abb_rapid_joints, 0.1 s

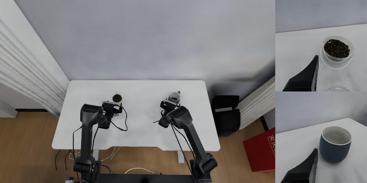R joints 31 145 -62 61 -66 -10, 453 -224 95, 84 -41 -35, -43 -90 2, 98. L joints -9 139 -46 0 -67 0, 452 213 102, 89 -19 -41, -20 -98 1, 98. Camera -90 18 1178, 51 2 -86, -1 -100 -2
T_ROB_R: MoveAbsJ [31.3,145.4,-61.7,60.7,-66.0,-10.2], vmax, fine, tool0;
T_ROB_R: g_MoveTo 98.4;
T_ROB_L: MoveAbsJ [-8.8,139.1,-46.0,0.4,-66.8,0.5], vmax, fine, tool0;
T_ROB_L: g_MoveTo 98.4;

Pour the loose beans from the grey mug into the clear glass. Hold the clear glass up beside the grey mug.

T_ROB_R: MoveAbsJ [27.6,149.7,-67.0,56.9,-65.0,-11.0], vmax, fine, tool0;
T_ROB_L: MoveAbsJ [-8.9,143.7,-52.4,0.3,-67.1,0.4], vmax, fine, tool0;
